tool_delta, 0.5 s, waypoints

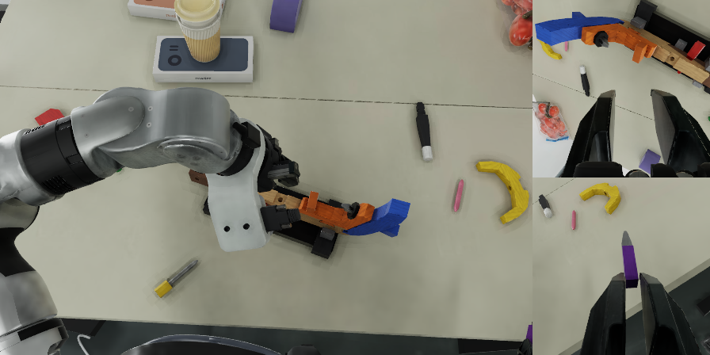R 330 596 35, 33 42 84, 82 30 -48, 8. L 17 466 202, 46 88 10, -89 46 4, 24. Camera 683, 0 91 41, 100 0 0

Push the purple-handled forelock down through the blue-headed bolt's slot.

R478335473558489537492 L500500500500500500499
